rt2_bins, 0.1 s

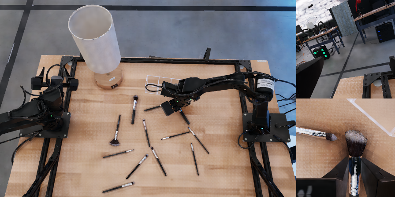R 112 -107 13, 15 8 -99, 51 -86 1, 13. L 189 437 192, 97 23 -1, 20 -90 -39, 80. Camera -326 35 1025, 42 0 -91, 2 -100 1

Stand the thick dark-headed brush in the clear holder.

0 128 128 131 126 128 128 255 128 128 128 128 128 128 0
